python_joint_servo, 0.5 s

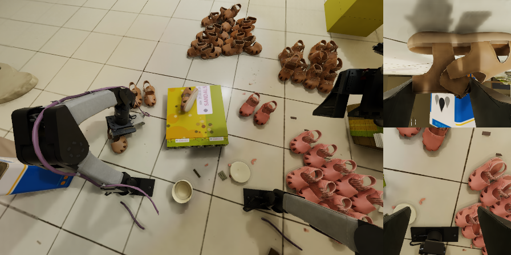R joints -11 85 112 -87 -4 -10, 277 -354 310, 50 -1 -87, 1 -100 2, 87. L joints 6 110 69 -67 -30 55, 239 448 57, -32 47 -83, -81 -59 -3, 66. Camera 93 8 612, 34 7 -94, 9 -100 -4
right.servo_j([-0.184, 1.488, 1.947, -1.517, -0.076, -0.179])
right.gripper.move(0.087)
left.servo_j([0.110, 1.918, 1.207, -1.168, -0.524, 0.962])
left.gripper.move(0.066)

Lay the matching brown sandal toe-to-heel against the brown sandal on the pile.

left.servo_j([-0.052, 1.842, 1.533, -1.503, -0.552, 0.425])
left.gripper.move(0.059)
